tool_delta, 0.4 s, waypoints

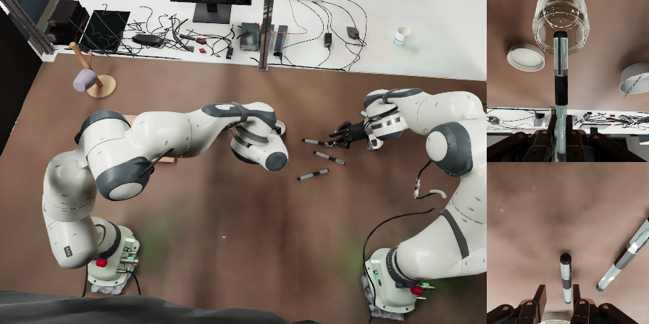R 410 1123 646, -63 76 14, -22 0 -98, 33. L 83 983 629, -6 64 76, -100 -1 -6, 12. Camera 1168, 1 90 43, 100 -1 0

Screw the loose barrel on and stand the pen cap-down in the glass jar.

R501502500500500500499 L500497523512485509488
